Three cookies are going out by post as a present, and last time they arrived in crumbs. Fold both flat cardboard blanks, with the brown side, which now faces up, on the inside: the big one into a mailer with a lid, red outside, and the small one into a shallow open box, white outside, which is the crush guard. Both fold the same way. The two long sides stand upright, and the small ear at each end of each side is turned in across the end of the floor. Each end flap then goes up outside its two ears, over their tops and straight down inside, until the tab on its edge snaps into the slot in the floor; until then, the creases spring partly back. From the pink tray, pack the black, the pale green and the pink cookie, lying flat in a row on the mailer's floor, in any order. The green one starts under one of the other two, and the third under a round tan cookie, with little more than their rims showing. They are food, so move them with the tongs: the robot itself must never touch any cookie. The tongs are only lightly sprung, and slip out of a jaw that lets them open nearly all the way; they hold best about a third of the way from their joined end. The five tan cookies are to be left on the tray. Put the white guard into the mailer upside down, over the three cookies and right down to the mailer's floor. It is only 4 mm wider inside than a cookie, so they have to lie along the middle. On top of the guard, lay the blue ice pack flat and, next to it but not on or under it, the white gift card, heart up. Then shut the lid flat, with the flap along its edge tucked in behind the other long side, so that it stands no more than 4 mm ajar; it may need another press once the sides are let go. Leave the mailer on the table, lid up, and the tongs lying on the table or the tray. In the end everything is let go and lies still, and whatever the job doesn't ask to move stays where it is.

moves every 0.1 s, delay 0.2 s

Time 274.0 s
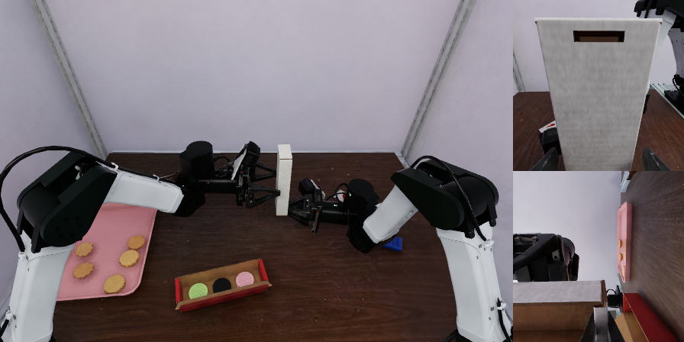C540 R517639377401498512499600501008 L515617377600500498498500400066

hold
hold
hold
L500500499500500500492
L500500500500500500492
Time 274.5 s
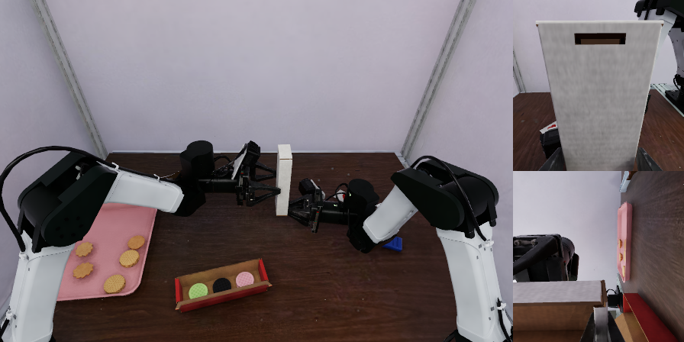C540 R517639377401498512499600501008 L515617377600500498498500400058

L500500500500500500494
hold
hold
hold
L500500499500500500507
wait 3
R500499500500500500514
R500499500500499500513
R500499500500499500512
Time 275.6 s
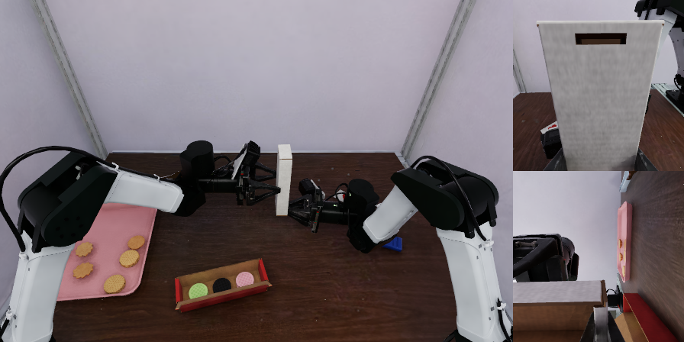C540 R517639377401498512499600501008 L515617377600500498498500400052

hold
R515498499502499498500
R530496497503498497500
R536495496504498496500
R537491494509494493500 L491501492499499507500
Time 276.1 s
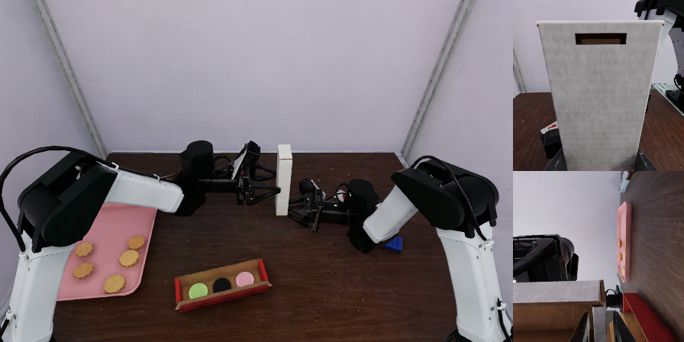C540 R518640377401499512499600500020 L515617377600501498498500400052

R533490493514490489500 L484502484499498515500
R530491490518486486500 L476504478497497522500
R531493488520485484500 L472498474498497525500
R531497489520484484500 L471501473498497526500
R532501488519484483500 L470514471495497529500
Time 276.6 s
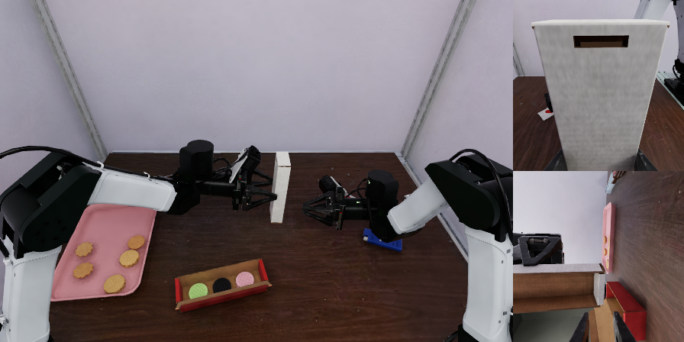C540 R532640378401511509511599509020 L512618374599513500501498400052

R535504486519484482514 L469525471493496531500
R540502483519483481514 L469527470492496533500
R543498482521482481520 L468521469493496532500
R546498481522482479512 L468512470494496531500
R547501479521481478518 L468505472496496529500
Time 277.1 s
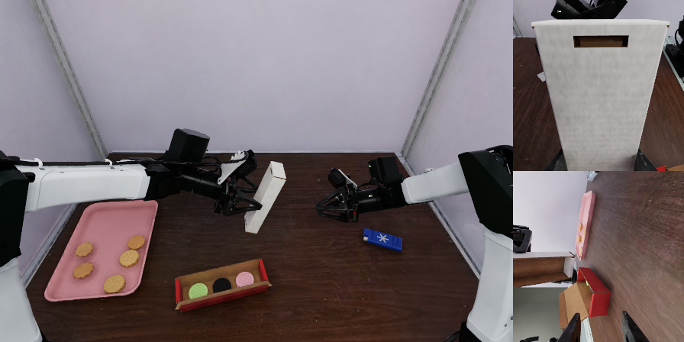C540 R543642379405530501529591531037 L501622364588548504507496400052

R546505477519481478511 L468503472496496528500
R542509477516482478518 L467505472496496529500
R538510478514483480512 L467506471496496529500
R536507483515484481508 L467507472496496529500
R536503489517484482500 L467507472496495529500
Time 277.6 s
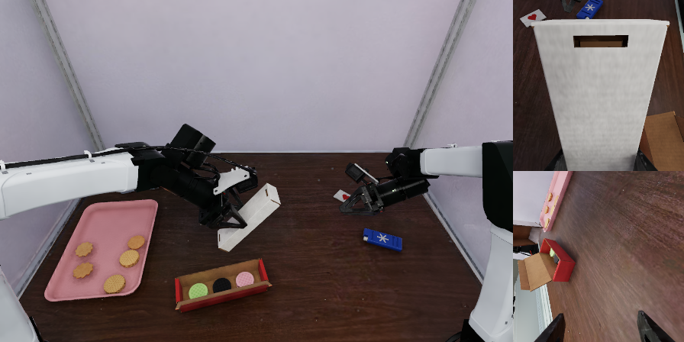C540 R558643376414552497542573555062 L493625356569572505512495401052

R536500493518485482500 L468510473496495529500
R536497494519485482500 L470513475496494529500
R536495496520486482500 L474520477495493529500
R537492497521486482500 L477527480495492530500
R536494497521486482500 L482535484494492531500
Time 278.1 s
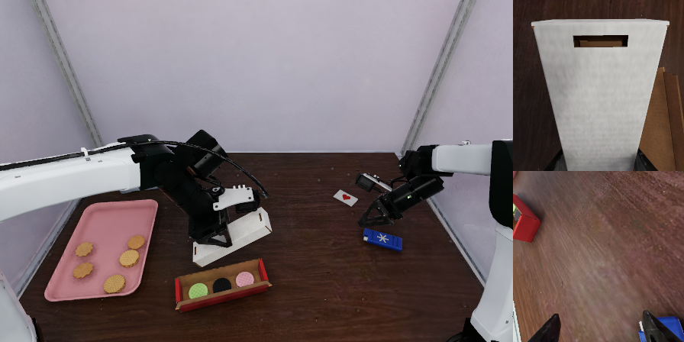C540 R571649373429570494545552572066 L485629346543590505515498401052

R535498495519486481500 L486537486494491531500
R529505494517488483500 L488535488495492526500
R523508495515489485500 L489531489497492520500
R517507498513491488500 L488525490498493515500
R513504501512492490500 L490520492498494511500
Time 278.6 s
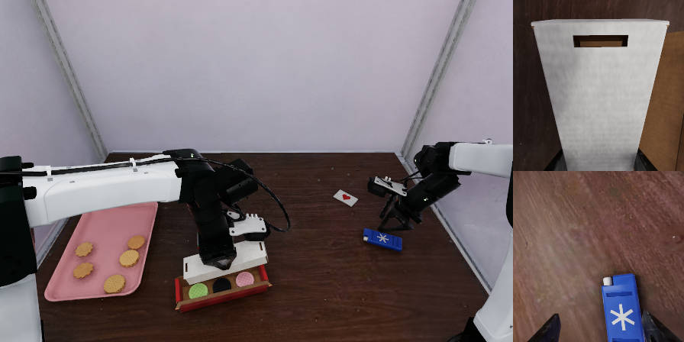C540 R584652372447585502542524588066 L483643340509600502519500402052

R509500502510495494500 L490517493497494509500
R506500502509495494500 L490514494497495508500
R504500501509496495500 L490510494497496507500
R503501501509496494500 L490508495497497506500
R501501500509495495500 L490507495497497505500
